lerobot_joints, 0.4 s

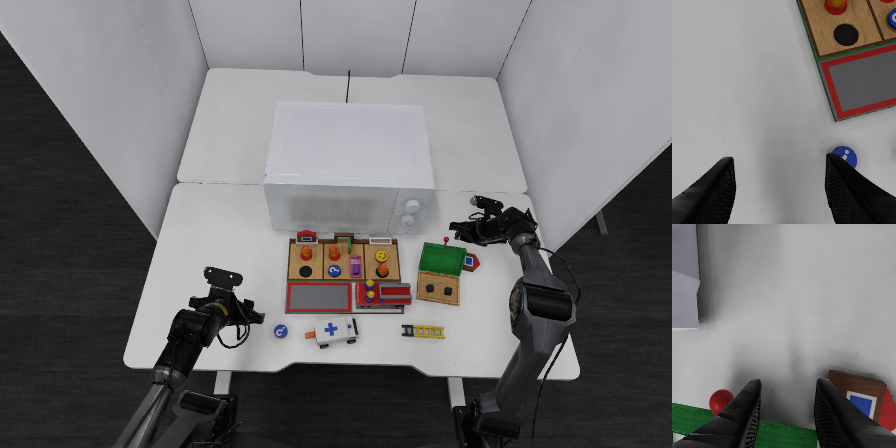R joints -11 116 -88 23 49 -15, 477 -329 101, 35 23 -91, -9 -96 -28, 30. L joints -14 54 -35 0 45 2, 226 259 192, 52 -11 -85, -21 -98 0, 50. Camera -93 47 1073, 52 -1 -85, 2 -100 2
{"right_j1.pos": -10.9, "right_j2.pos": 115.9, "right_j3.pos": -88.2, "right_j4.pos": 22.6, "right_j5.pos": 48.6, "right_j6.pos": -14.9, "right_grip.pos": 31, "left_j1.pos": -13.5, "left_j2.pos": 54.2, "left_j3.pos": -35.3, "left_j4.pos": -0.4, "left_j5.pos": 44.5, "left_j6.pos": 1.7, "left_grip.pos": 50}

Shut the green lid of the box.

{"right_j1.pos": -12.7, "right_j2.pos": 128.4, "right_j3.pos": -101.0, "right_j4.pos": 23.9, "right_j5.pos": 60.4, "right_j6.pos": -16.7, "right_grip.pos": 32, "left_j1.pos": -13.5, "left_j2.pos": 54.2, "left_j3.pos": -35.3, "left_j4.pos": -0.4, "left_j5.pos": 44.5, "left_j6.pos": 1.7, "left_grip.pos": 50}
